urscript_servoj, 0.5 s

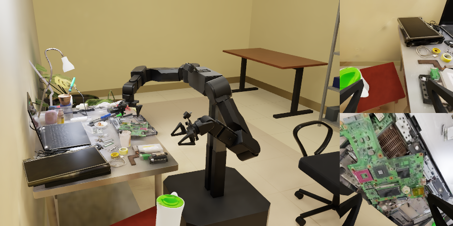R joints -82 38 88 -101 -83 -7 88, 546 -140 117, 1 1 -100, 83 -56 0, 99. L joints -17 -32 41 131 51 -3 -60, 431 410 174, 93 -1 -37, 0 -100 3, 99. Torso joints 140. Base. Camera 895 1699 806, -30 -89 -34, -95 32 0
servoj([-1.4356, 0.6568, 1.5378, -1.7617, -1.4559, -0.1246, 1.5336]) # right
rq_move(2) # right
servoj([-0.2897, -0.5628, 0.7090, 2.2831, 0.8917, -0.0488, -1.0450]) # left
rq_move(2) # left
set_torso([0.140])
set_base([0.000, 0.000, 0.0000])

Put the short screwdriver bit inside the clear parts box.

set_base([0.024, 0.007, 0.0000])
